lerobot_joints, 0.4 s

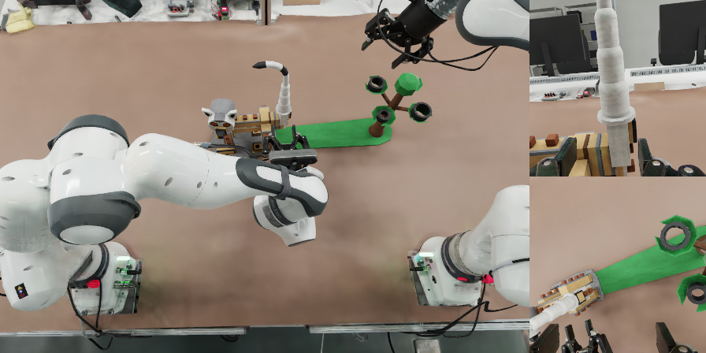R joints 74 -28 -44 -124 -2 119 50, 447 -263 405, 6 37 -93, -29 -88 -37, 86. L joints -66 35 -17 -110 96 90 -138, 366 -36 197, 98 7 -17, 6 -100 -7, 57. Camera -94 18 1032, 35 1 -94, -1 -100 -1
{"right_j1.pos": 74.0, "right_j2.pos": -27.6, "right_j3.pos": -44.3, "right_j4.pos": -124.1, "right_j5.pos": -2.4, "right_j6.pos": 118.6, "right_j7.pos": 50.4, "right_grip.pos": 99, "left_j1.pos": -66.2, "left_j2.pos": 34.7, "left_j3.pos": -16.7, "left_j4.pos": -109.6, "left_j5.pos": 95.5, "left_j6.pos": 90.1, "left_j7.pos": -137.5, "left_grip.pos": 66}

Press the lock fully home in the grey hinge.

{"right_j1.pos": 76.1, "right_j2.pos": -29.7, "right_j3.pos": -46.2, "right_j4.pos": -118.8, "right_j5.pos": -14.0, "right_j6.pos": 105.6, "right_j7.pos": 19.4, "right_grip.pos": 100, "left_j1.pos": -66.2, "left_j2.pos": 36.4, "left_j3.pos": -16.6, "left_j4.pos": -107.6, "left_j5.pos": 95.4, "left_j6.pos": 90.3, "left_j7.pos": -137.5, "left_grip.pos": 65}
